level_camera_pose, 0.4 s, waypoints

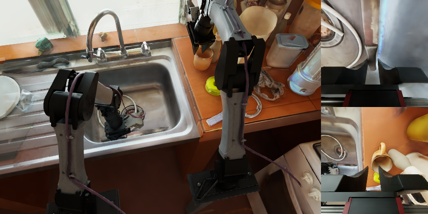R 154 606 640, -10 94 32, 96 0 29, 33. L -199 864 373, 16 98 -15, 19 -18 -96, 31. Camera 907, 0 85 52, 100 0 0
R538652410490594532596500529033 L450716343516598485519482404031

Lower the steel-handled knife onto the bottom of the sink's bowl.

R537658410490595531595500531034 L451719346518597487516484403016
